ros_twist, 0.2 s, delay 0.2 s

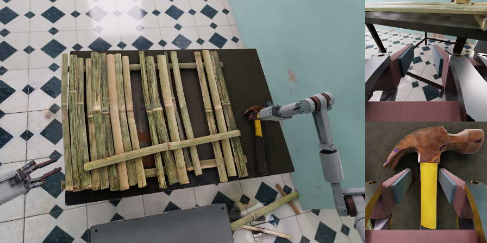R 556 -442 15, 25 -2 -97, -16 -99 -2, 46. L 454 382 -30, 43 -86 -28, -90 -44 -1, 31. Camera 256 90 873, 34 -21 -92, -15 -97 17

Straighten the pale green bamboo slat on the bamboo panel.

right_twist: {linear: {x: -0.017, y: 0.000, z: 0.040}, angular: {x: 0.00, y: 0.00, z: 0.00}}
right_gripper: {position: 0.052}
left_twist: {linear: {x: 0.001, y: 0.014, z: 0.174}, angular: {x: 1.08, y: 0.35, z: -0.25}}
left_gripper: {position: 0.048}
